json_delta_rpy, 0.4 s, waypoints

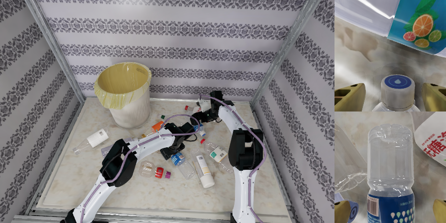R 536 -197 76, 34 39 -86, 47 -86 -20, 81. L 353 -45 35, 21 5 -98, 61 -79 9, 57. Camera -65 -26 848, 65 1 -76, 3 -100 1

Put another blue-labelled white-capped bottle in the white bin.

{"right": {"position": {"x": 6.5, "y": 9.9, "z": -40.7}, "rotation": {"roll": 0.0, "pitch": 0.0, "yaw": -0.2}}, "left": {"position": {"x": 5.4, "y": -1.6, "z": -10.7}, "rotation": {"roll": -0.3, "pitch": -0.4, "yaw": -0.4}, "grip": 0.59}}
